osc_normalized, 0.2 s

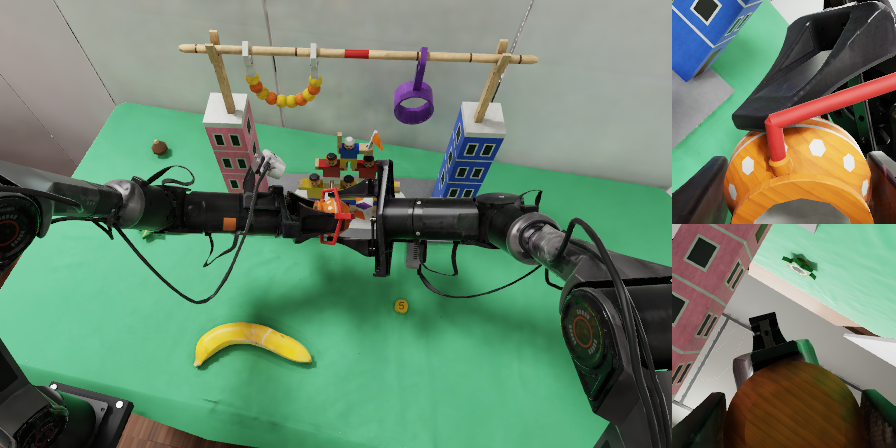R 343 4 163, 3 94 -34, -85 -16 -50, 57. L 339 14 167, 30 -92 -24, -63 -38 68, 57. Camera 10 -66 724, 49 11 -86, 21 -98 0

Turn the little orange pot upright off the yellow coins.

[0.000, 0.000, 0.000, 0.000, 0.000, 0.000, 0.69, 0.000, 0.000, 0.000, 0.000, 0.000, 0.000, 0.69]
